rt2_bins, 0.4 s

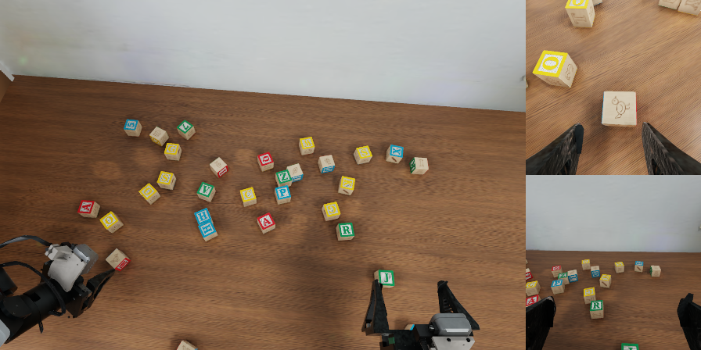R 243 -230 194, 99 9 -7, 9 -100 -4, 104. L 247 339 45, 66 -35 -67, -50 -86 -5, 52. Camera 152 -12 747, 43 5 -90, 10 -99 -1

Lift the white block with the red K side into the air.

0 128 128 128 128 128 128 1 132 126 123 123 133 122 130
